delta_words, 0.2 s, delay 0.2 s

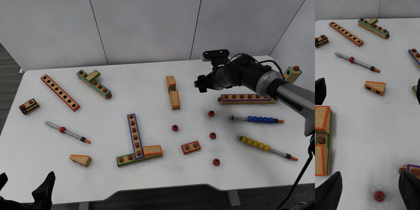R 175 552 443, -8 85 51, 99 -1 17, 62. L -295 454 102, -2 49 87, 100 -1 2, 100. Camera 704, -1 84 54, 100 1 0

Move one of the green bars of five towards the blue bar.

R left 92 down 48 away 46 tipnear 1 cw 1 close 1
